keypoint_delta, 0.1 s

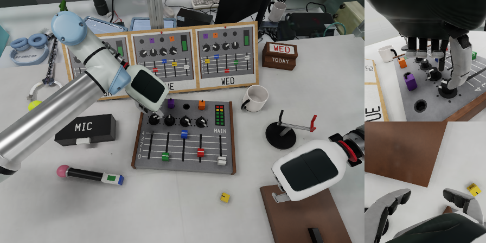R 307 629 89, 0 100 0, -93 0 -37, 50, tips 29 99 208, 31 162 208, 11 102 144, -14 105 142, -31 108 141. L -123 686 391, 0 100 0, 95 0 -31, 46, tips -31 93 213, -34 152 215, -14 98 148, 10 103 143, 26 109 141. Camera 779, 0 89 46, 100 0 0

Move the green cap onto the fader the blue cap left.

R500500500505500502496500498t500500500i500499500 L500487499505501499492501503t500501500i500500500l500500500
